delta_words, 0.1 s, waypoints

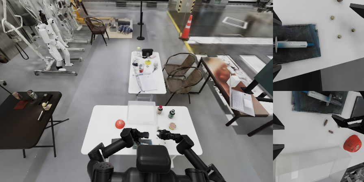R 237 1141 483, -55 69 46, 9 -50 86, 28. L 69 1186 416, 42 90 -7, -17 1 -99, 72. Camera 1263, 1 74 68, 100 -2 0

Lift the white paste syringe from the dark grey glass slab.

R left 1 up 1 away 2 ccw 1 tipright 2 close 3 L right 5 down 11 tipaway 0 close 1
